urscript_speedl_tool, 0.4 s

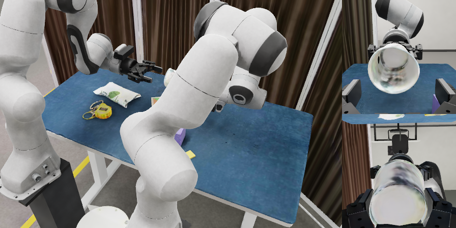R 56 668 1019, -90 4 42, -42 0 -91, 58. L -54 666 1063, 90 4 -43, -43 -1 -90, 85. Camera 856, 1 64 77, 100 -1 0

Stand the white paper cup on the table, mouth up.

speedl(in_tool([-0.003, 0.006, 0.016, -0.02, -0.06, 0.01]), a=5) # right
rq_move(202) # right
speedl(in_tool([-0.006, -0.009, 0.010, -0.01, 0.07, 0.01]), a=5) # left
rq_move(0) # left
